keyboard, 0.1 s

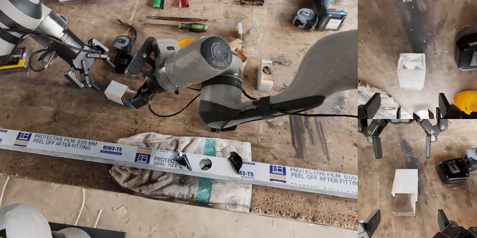R -156 630 424, -62 74 27, 40 0 92, 89. L -252 611 450, 55 81 -22, 40 -1 92, 89. Camera 698, -4 89 45, 100 5 0

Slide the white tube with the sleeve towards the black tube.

R> d14 f1 s4 q1 l1 x1 L> x1
